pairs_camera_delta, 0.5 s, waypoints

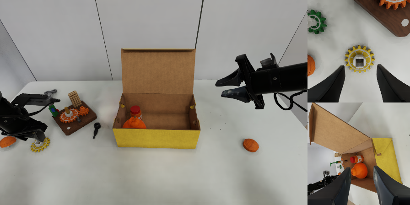R 200 -42 470, -66 7 75, 56 72 42, 35. L -392 111 535, 4 63 77, 99 6 -11, 50. Camera 491, -2 -73 -68

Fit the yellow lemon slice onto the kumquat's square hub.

R: position x=-1 y=+0 z=+0 rotation rx=+0.2 ry=+0.1 rz=-0.4 grip=-1 | L: position x=-2 y=+4 z=+3 rotation rx=-0.2 ry=-0.7 rz=-0.7 grip=+1
